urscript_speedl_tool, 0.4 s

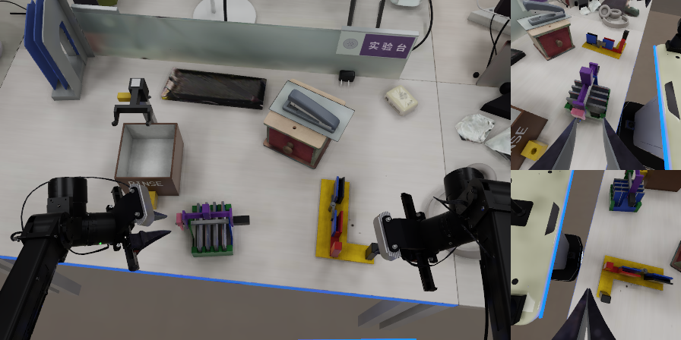R 228 780 217, -63 78 -5, -7 0 100, 0. L -187 794 275, 79 55 26, 33 -3 -94, 32. Camera 953, -1 90 44, 100 1 0

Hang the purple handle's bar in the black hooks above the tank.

speedl(in_tool([0.000, 0.000, 0.000, 0.00, 0.00, 0.00]), a=5) # right
rq_move(255) # right
speedl(in_tool([0.033, 0.024, 0.024, 0.52, -0.13, -0.42]), a=5) # left
rq_move(161) # left
